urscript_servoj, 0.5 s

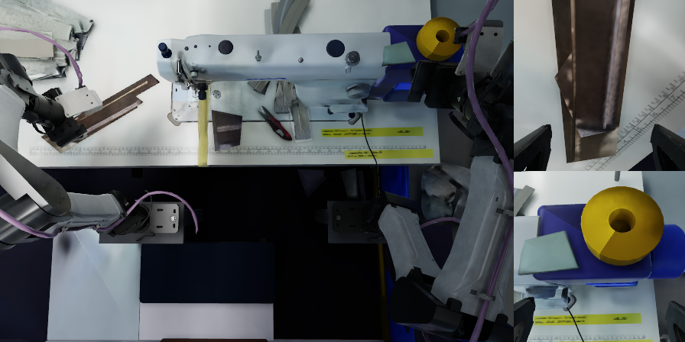R joints -17 58 65 -59 -10 -10, 261 -336 269, 64 -2 -77, -5 -100 -2, 90. L joints 33 91 55 -50 0 90, 229 434 66, 5 4 -100, -84 -55 -6, 68. Camera 23 -21 853, 11 2 -99, 0 -100 -2
servoj([-0.2960, 1.0092, 1.1425, -1.0257, -0.1714, -0.1826]) # right
rq_move(0) # right
servoj([0.5804, 1.5961, 0.9587, -0.8756, -0.0041, 1.5676]) # left
rq_move(62) # left

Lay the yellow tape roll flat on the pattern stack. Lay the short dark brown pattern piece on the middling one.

servoj([-0.3811, 0.7529, 0.7496, -0.4929, -0.2605, -0.1402]) # right
servoj([0.2335, 1.3833, 0.7959, -1.0036, -0.1002, 1.0458]) # left
rq_move(1) # left
